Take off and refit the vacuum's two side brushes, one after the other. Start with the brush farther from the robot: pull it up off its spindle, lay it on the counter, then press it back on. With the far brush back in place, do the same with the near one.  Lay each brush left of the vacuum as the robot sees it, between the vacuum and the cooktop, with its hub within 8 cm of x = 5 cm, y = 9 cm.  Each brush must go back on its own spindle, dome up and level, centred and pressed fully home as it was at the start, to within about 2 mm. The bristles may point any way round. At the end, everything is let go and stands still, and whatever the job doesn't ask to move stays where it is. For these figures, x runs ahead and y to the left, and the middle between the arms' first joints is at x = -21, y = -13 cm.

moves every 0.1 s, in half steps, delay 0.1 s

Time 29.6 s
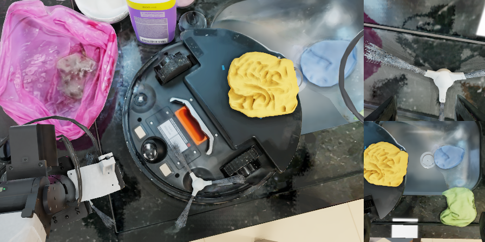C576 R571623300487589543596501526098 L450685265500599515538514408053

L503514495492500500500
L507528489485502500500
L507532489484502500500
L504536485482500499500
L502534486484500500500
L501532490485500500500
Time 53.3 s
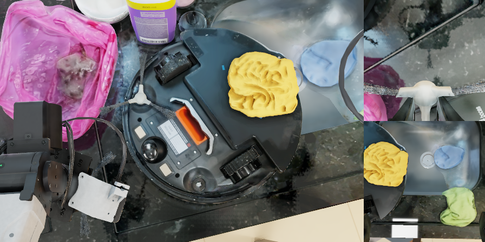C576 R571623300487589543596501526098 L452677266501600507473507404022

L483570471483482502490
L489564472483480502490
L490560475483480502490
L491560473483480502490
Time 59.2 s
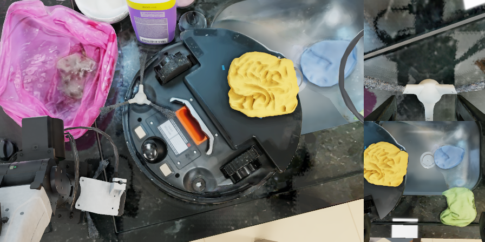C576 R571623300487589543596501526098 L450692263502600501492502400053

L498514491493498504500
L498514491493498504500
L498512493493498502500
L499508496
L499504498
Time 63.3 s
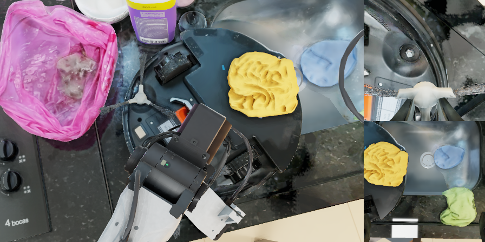C576 R571623300487589543596501526098 L500673267505600508434509425022

L531490516505524497490
L527496515502524499490
L525500515502526499490
L523498514502524499490
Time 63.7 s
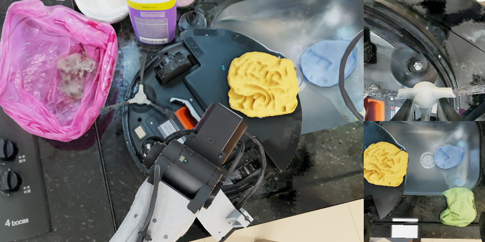C576 R571623300487589543596501526098 L503675267504600506427507432022

L519494513503522497490
L517494515502516499490
L513496514501512498490
L513496514501510498490
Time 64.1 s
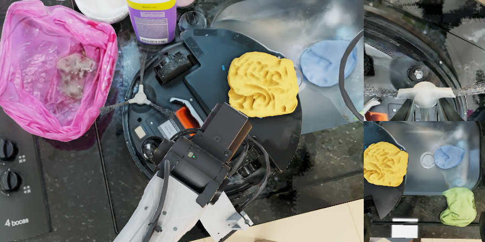C576 R571623300487589543596501526098 L504677267503600504422505437022

L511490513503508497490
L511486513503506495490
L511482513503506495490
L511482513503504495490
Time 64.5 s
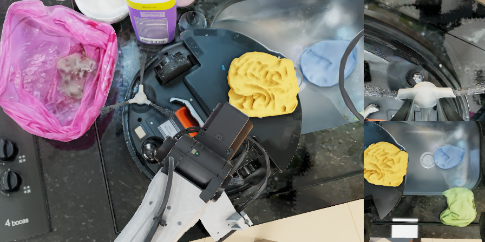C576 R571623300487589543596501526098 L504678267502600503421504439022

L510482515503504495490
L511484513503504495490
L508488508
L503494503
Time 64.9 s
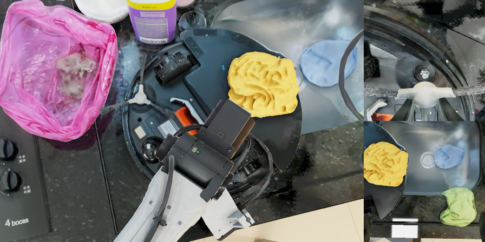C576 R571623300487589543596501526098 L505676269504600505420506440022

L501496502
hold
hold
hold
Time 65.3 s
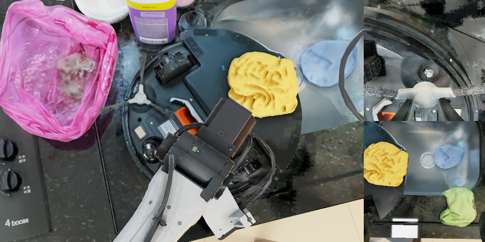C576 R571623300487589543596501526098 L506676269505600505420507441022

hold
L497510497497498503490
L495522497494498507490
L493528496492498508490
L493528496492498506490
L495516497497498505490
L497516497497498503490
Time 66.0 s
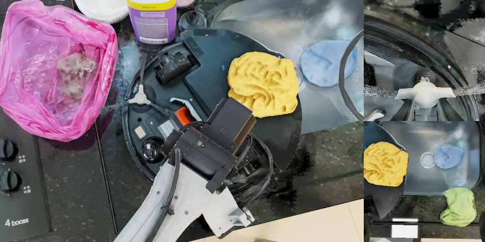C576 R571623300487589543596501526098 L505680269501600502420502441022

L497518495495498505490
L495520495495498505490
L495522495495498505490
L493522494495498505490
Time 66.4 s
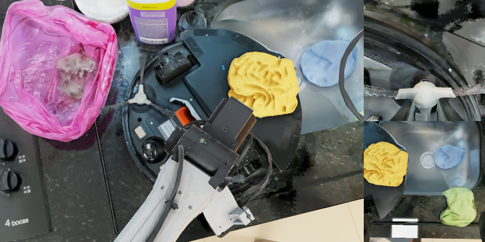C576 R571623300487589543596501526098 L505682269500600500420500441022

L492520492495498505490
L492520492495498505490
L492518492495498505490
L492518492495498505490
L492518492495498505490
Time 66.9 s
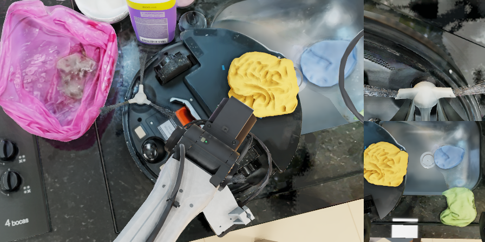C576 R571623300487589543596501526098 L505682269500600500420500441022

L494516492495498505490
L494512492
L493510494
L493510494
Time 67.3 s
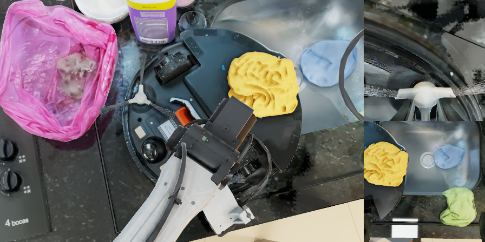C576 R571623300487589543596501526098 L505683269499600499420499440022

L494508492
L494508492
L493508494
L493508494
L495508495
L495508495
L495508495
L495508495
L495498495500500500490
L497488497502500499490
L497488497502500499515
L497490497502500499515
L497490497502500499512
L500486500
L502486501
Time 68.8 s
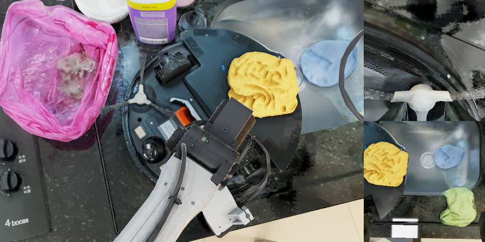C576 R571623300487589543596501526098 L504683268499600498420498440035

L502484501
L503466503510500494500
L505448505513500489500
L504428507519500484500
L506418508521500483500
L505408505516500486521
L505402503509500490521
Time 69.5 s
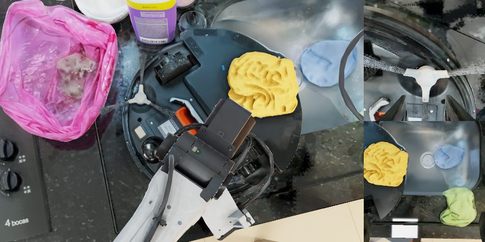C576 R571623300487589543596501526098 L504674268504600505420506440046

L511400513509500490531
L517400523513500489522
L513418520513500489531
L512432518513500489521
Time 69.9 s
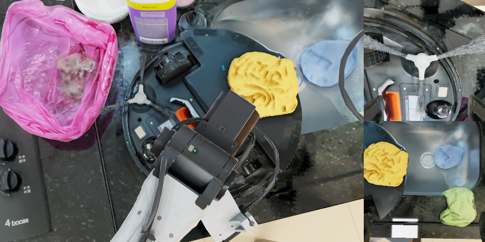C576 R571623300487589543596501526098 L504663268504600505420506440088

L509450513511500490510
L509458513510500492500
L509462513510500492500
L509464513510500492500
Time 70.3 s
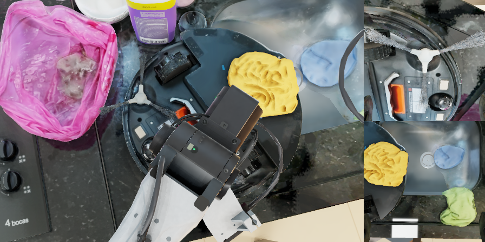C576 R571623300487589543596501526098 L504661268504600505420506440097

L509468513510500492500
L507468512508500492500
L506472508508500494500
L503480505505500495500
